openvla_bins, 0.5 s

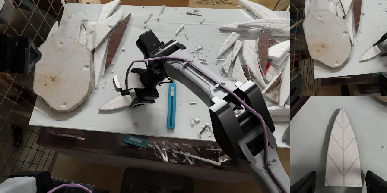R -48 4 758, -60 52 61, -35 -85 39, 57. L -272 -92 499, 17 -12 98, 98 15 -16, 90. Camera 714, -9 -37 -92

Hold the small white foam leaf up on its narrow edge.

128 128 128 128 128 128 161 128 128 128 128 128 128 255
